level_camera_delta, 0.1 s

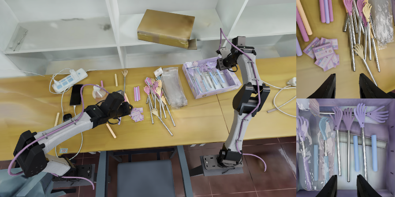R 423 802 647, -11 91 40, 97 1 25, 22. L -122 794 367, 43 76 49, 87 -49 0, 27. Camera 974, -2 88 47, 100 2 0

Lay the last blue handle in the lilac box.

R501497501501500500499 L500500500500500500501
